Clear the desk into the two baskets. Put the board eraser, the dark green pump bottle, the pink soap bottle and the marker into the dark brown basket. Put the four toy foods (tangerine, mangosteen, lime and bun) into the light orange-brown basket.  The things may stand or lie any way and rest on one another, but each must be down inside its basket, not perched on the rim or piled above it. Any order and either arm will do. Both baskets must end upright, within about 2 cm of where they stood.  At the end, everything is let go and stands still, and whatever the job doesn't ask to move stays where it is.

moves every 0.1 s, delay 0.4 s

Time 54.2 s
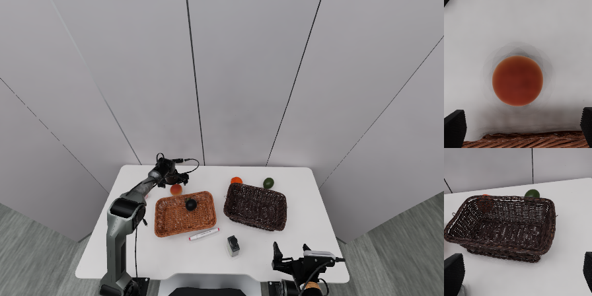C548 R562681297498546589599510498100 L440726382496599516598501518099

L499498501
L500497500
L500497500
L500497500
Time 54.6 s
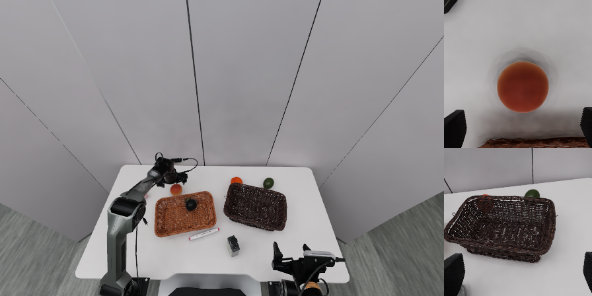C548 R562681297498546589599510498100 L438727384496599515598501519099

L500497500
hold
hold
hold
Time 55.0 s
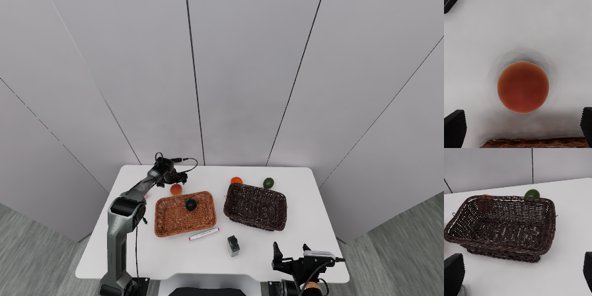C548 R562681297498546589599510498100 L438727384496599515598501519099

hold
L501513501499499500500
L502526501
L502535503
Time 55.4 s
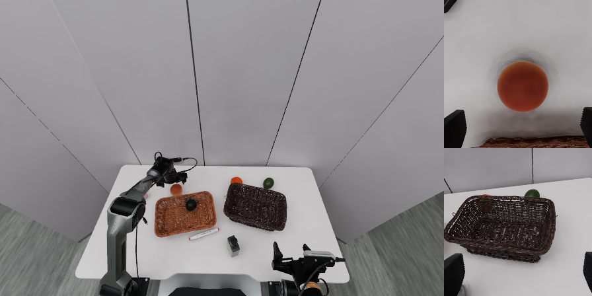C548 R562681297498546589599510498100 L438727384497599515598500519099

L502537503
L502529502
L501523502
L501519503
L501518503
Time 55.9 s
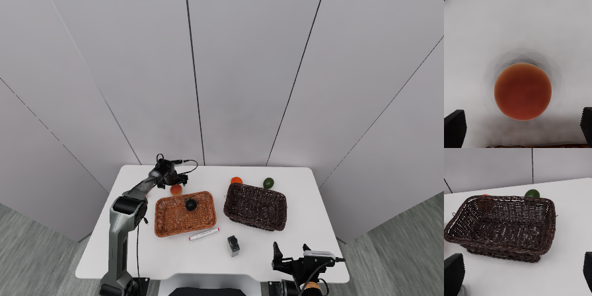C548 R562681297498546589599510498100 L438733384497599513598501518099

L500516502
L500514501
L500513501
L499513501
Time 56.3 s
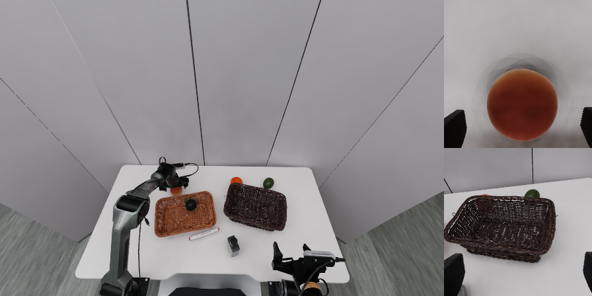C548 R562681297498546589599510498100 L439740385497599513598500518099

L499513501
L499513500
L499510500
L499507500
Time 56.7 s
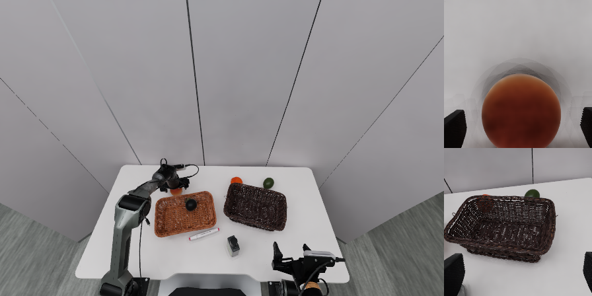C548 R562681297498546589599510498100 L439744385497599514598500518099

L499504500
L499503500
L499503500
L499504500
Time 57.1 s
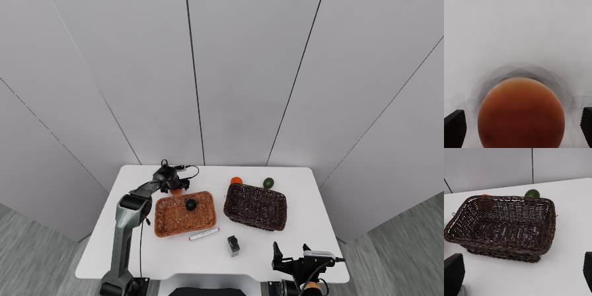C548 R562681297498546589599510498100 L439746385497599513598500518099

L499503499
L499503499
hold
hold
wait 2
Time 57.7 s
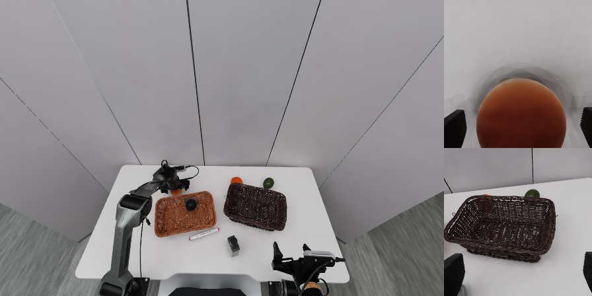C548 R562681297498546589599510498100 L439747385497599514598500519099

L500500500501501500460
L500500500501501500460
L500499500501501500460
L500498501500500500460
L500497501500500500460
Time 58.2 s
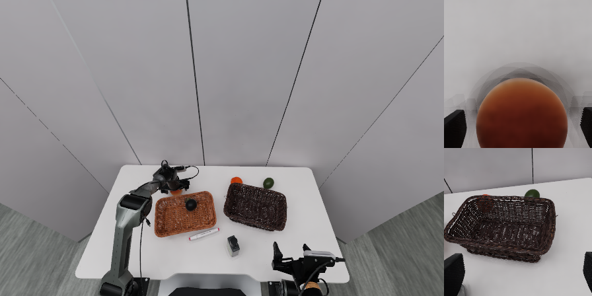C548 R562681297498546589599510498100 L439747385497599514598500520093

L500497501500500500460
L500498501500500500460
L500498501
L500498500
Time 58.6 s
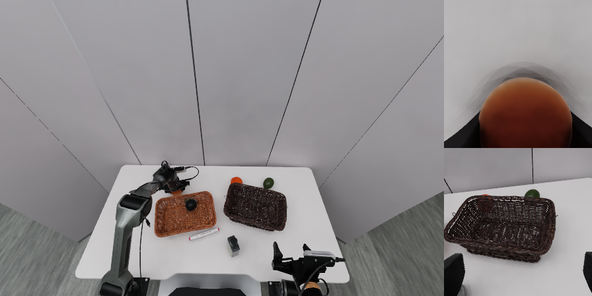C548 R562681297498546589599510498100 L439748385497599514598500519058

hold
hold
hold
hold
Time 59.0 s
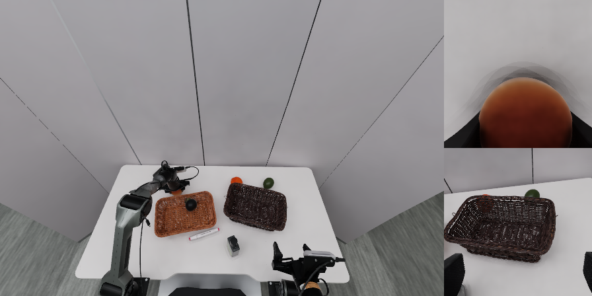C548 R562681297498546589599510498100 L439748385497599514598500520058

L500486503
L499472505502500500490
L498453503503499499490
L496440499505499499490
L498438485506498498490
